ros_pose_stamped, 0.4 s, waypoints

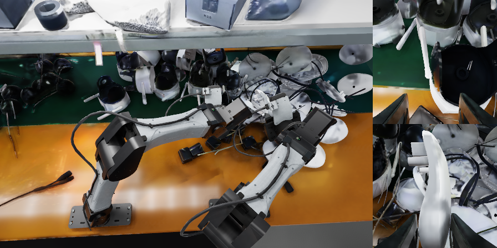R 252 -340 207, 87 5 -50, 23 -92 30, 31. L 320 -144 150, 79 5 -60, 8 -100 2, 46. Camera -143 -39 829, 51 -3 -86, -5 -100 1
right_pose: {position: {x: 0.2521, y: -0.3403, z: 0.2069}, orientation: {x: 0.847, y: 0.179, z: 0.495, w: 0.074}}
right_gripper: {position: 0.0308}
left_pose: {position: {x: 0.3200, y: -0.1437, z: 0.1501}, orientation: {x: -0.895, y: -0.039, z: -0.445, w: 0.009}}
left_gripper: {position: 0.0456}

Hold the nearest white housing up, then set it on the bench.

right_pose: {position: {x: 0.2521, y: -0.3402, z: 0.2069}, orientation: {x: 0.847, y: 0.179, z: 0.495, w: 0.074}}
right_gripper: {position: 0.0000}
left_pose: {position: {x: 0.3650, y: -0.1465, z: 0.1057}, orientation: {x: -0.904, y: -0.044, z: -0.425, w: 0.008}}
